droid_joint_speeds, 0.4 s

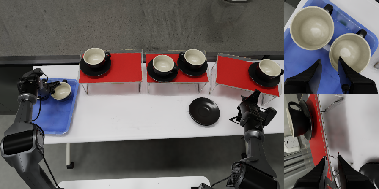R joints -30 88 -55 2 7 90, 377 -512 180, 70 -41 -59, -51 29 -81, 18. L joints 14 118 -95 2 53 -17, 469 410 115, 33 12 -94, 49 -87 6, 28. Camera 1 0 936, 48 -5 -88, -4 -100 3

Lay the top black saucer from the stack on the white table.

[0.19, -0.21, 0.33, -0.10, -0.05, 0.11, 0.82, 0.00, 0.00, 0.00, 0.00, 0.00, 0.00, 0.71]
